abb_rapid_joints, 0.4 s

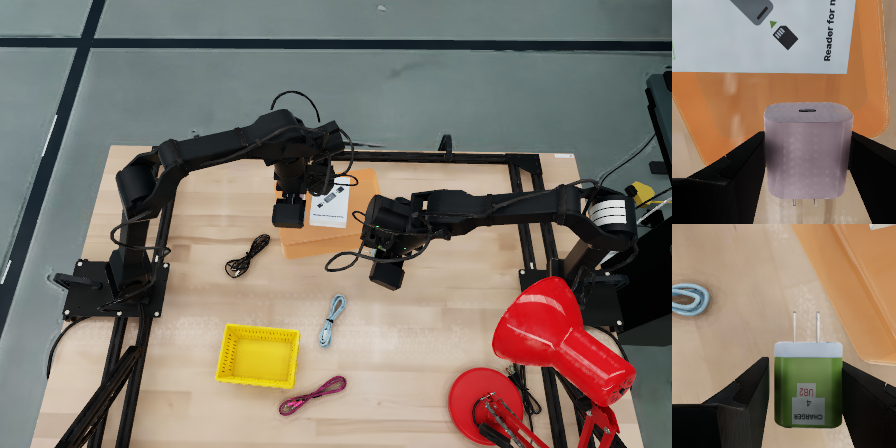R joints -9 99 70 -40 3 7, 73 -75 101, 10 34 -93, 96 -29 0, 32. L joints 28 115 102 -77 0 29, 174 114 134, 0 0 -100, -100 4 0, 42. Camera -306 21 1031, 43 0 -90, 2 -100 1
T_ROB_R: MoveAbsJ [-9.1,99.0,69.8,-40.0,2.6,6.5], vmax, fine, tool0;
T_ROB_R: g_MoveTo 32.3;
T_ROB_L: MoveAbsJ [27.7,114.9,102.4,-77.1,0.1,29.4], vmax, fine, tool0;
T_ROB_L: g_MoveTo 42.5;

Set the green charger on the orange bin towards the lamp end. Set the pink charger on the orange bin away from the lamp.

T_ROB_R: MoveAbsJ [-20.1,106.7,87.2,-50.1,4.9,12.3], vmax, fine, tool0;
T_ROB_R: g_MoveTo 20.8;
T_ROB_L: g_MoveTo 31.1;
